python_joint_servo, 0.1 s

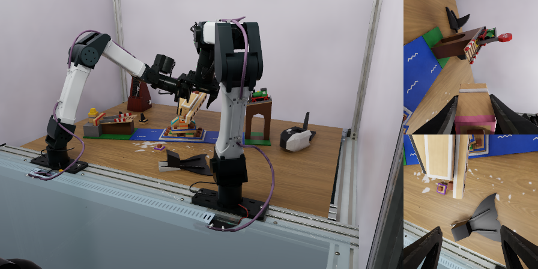R joints 37 78 77 -67 -8 23, 228 -108 202, 21 31 -93, 29 -93 -25, 60. L joints -22 116 79 10 57 -53, 422 -22 174, 12 -96 -24, -20 -26 95, 31. Camera -722 -550 503, 85 38 -37, 41 -91 0
right.servo_j([0.642, 1.362, 1.343, -1.178, -0.132, 0.402])
right.gripper.move(0.060)
left.servo_j([-0.392, 2.022, 1.380, 0.173, 1.000, -0.932])
left.gripper.move(0.031)

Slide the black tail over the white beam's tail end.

right.servo_j([0.560, 1.274, 1.127, -0.990, -0.359, -0.095])
right.gripper.move(0.062)
left.servo_j([-0.304, 1.971, 1.405, 0.131, 0.969, -0.944])
left.gripper.move(0.018)
